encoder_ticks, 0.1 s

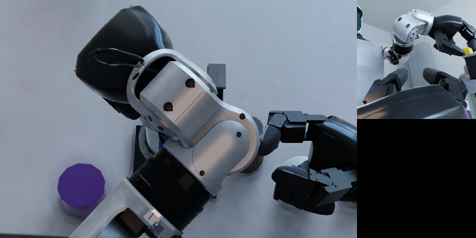R joints -31 -11 -23 17 -8 45 72, 297 -87 208, -32 85 42, 88 43 -21, 23, tips -14 60 126, -14 92 123, -50 35 57. L joints -75 -15 -21 46 98 92 -58, 386 17 234, 28 -32 -91, 81 58 5, 24, tips 5 64 125, 7 95 131, 44 38 56. Camera 4 -1 863, 46 1 -89, 2 -100 0
1693,1918,1783,2240,1960,2557,2864,23,-14,60,126,-14,92,123,-50,35,57,1189,1883,1804,2576,3166,3093,1390,24,5,64,125,7,95,131,44,38,56

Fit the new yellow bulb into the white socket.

1693,1918,1783,2240,1960,2557,2864,30,-14,61,126,-14,91,123,-50,35,57,1199,1881,1807,2567,3139,3091,1421,0,6,64,125,7,95,131,44,38,56
